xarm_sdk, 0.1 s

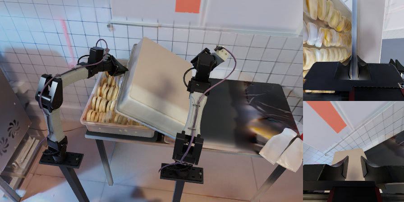R 366 -351 431, 98 -18 1, -14 -82 -55, 43. L 458 52 244, 67 -63 -39, 1 -51 86, 14. Camera -557 -222 1081, 69 8 -72, 13 -99 1
right.set_servo_cartesian([365.7, -350.6, 430.6, -88.6, -56.5, -101.5])
right.set_gripper_position(418)
left.set_servo_cartesian([457.7, 51.6, 243.5, 114.3, -19.8, 37.9])
left.set_gripper_position(137)

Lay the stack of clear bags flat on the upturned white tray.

right.set_servo_cartesian([368.9, -388.5, 420.4, -86.9, -49.8, -106.8])
right.set_gripper_position(421)
left.set_servo_cartesian([460.0, 81.3, 263.4, 108.9, -21.1, 43.2])
left.set_gripper_position(0)
